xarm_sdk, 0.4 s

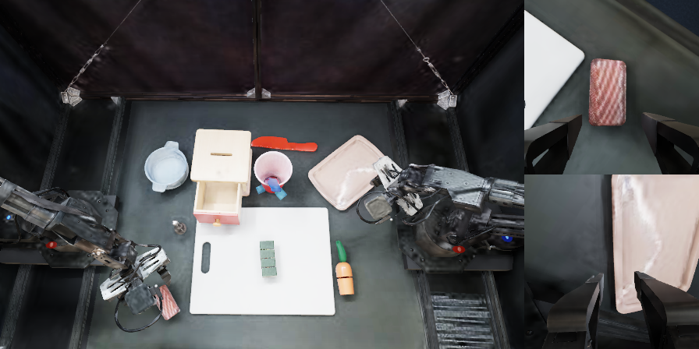R 113 -320 63, 24 20 -95, 73 60 32, 31. L -155 239 55, -36 -24 -90, -59 81 2, 61. Camera -208 -20 933, 38 1 -92, 1 -100 0
right.set_servo_cartesian([113.2, -320.1, 63.0, 161.6, -0.3, 129.4])
right.set_gripper_position(427)
left.set_servo_cartesian([-155.1, 239.2, 55.3, 178.6, -25.3, -143.0])
left.set_gripper_position(844)

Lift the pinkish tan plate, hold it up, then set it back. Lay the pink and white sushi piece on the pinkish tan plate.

right.set_servo_cartesian([118.7, -318.8, 51.6, 161.4, -0.2, 129.2])
right.set_gripper_position(413)
left.set_servo_cartesian([-163.0, 231.1, 50.9, 178.8, -25.9, -143.2])
